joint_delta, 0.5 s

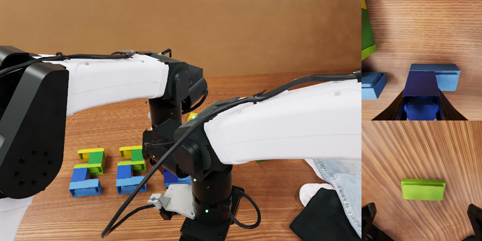R joints 42 90 52 -56 0 -20, 174 -91 57, -6 -5 -100, 89 -46 -3, 93. L joints -39 130 105 -66 -1 -39, 342 -22 49, 0 1 -100, 0 -100 -1, 30. Camera -56 -36 543, 75 -3 -66, -6 -100 -3

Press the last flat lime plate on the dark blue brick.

R496496391649499501501 L500476507496500501542
